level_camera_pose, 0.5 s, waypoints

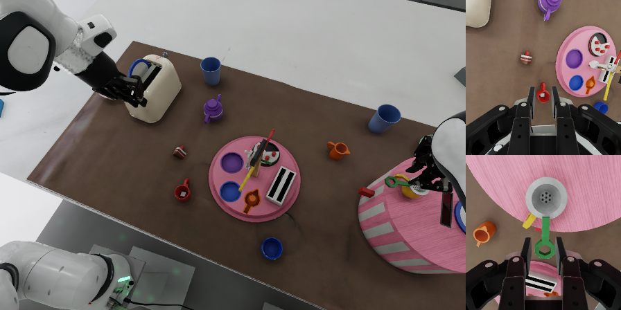R 444 589 225, 0 100 0, -13 0 -99, 30. L -247 523 405, 33 94 8, 93 -31 -19, 24. Camera 859, -1 90 43, 100 1 0
R611647306500600500487500401030 L438631351533594508593469481024

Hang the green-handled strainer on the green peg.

R611648306501600500485500401029 L432629351530594515593475472024
